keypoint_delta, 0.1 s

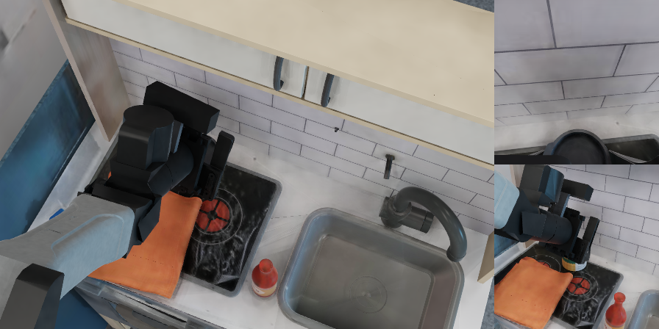R -72 812 404, 39 57 72, 88 0 -48, 73. Camera 845, 0 90 44, 100 0 0

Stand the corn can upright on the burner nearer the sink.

R500501499495502501504501498
